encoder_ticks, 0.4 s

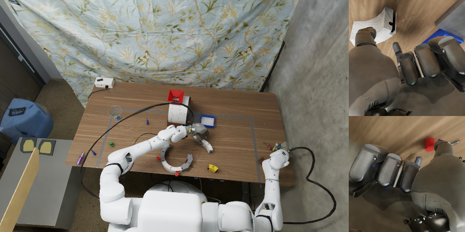R joints -60 -42 12 -90 -28 -47 24, 511 -641 34, 26 20 -94, -29 95 12, 36, tips -38 -150 234, -35 -197 235, -9 -152 134, 12 -153 130, 32 -157 124. L joints 9 22 73 -84 27 4 -16, 525 -169 60, -12 -22 -97, 86 -51 1, 40, tips -57 144 228, -56 195 230, -23 155 127, -2 156 126, 18 164 119. Camera -106 5 1329, 54 2 -84, 6 -100 1
1365,1567,2181,1025,1729,1513,2319,36,-38,-150,234,-35,-197,235,-9,-152,134,12,-153,130,32,-157,124,2153,2302,2878,1092,2359,2093,1870,40,-57,144,228,-56,195,230,-23,155,127,-2,156,126,18,164,119

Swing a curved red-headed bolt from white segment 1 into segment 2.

1373,1582,2173,1050,1731,1535,2301,35,-38,-150,234,-35,-197,235,-9,-152,134,12,-153,130,32,-157,124,2160,2288,2886,1122,2366,2079,1891,44,-57,144,228,-56,195,229,-23,155,128,-2,156,126,18,164,119
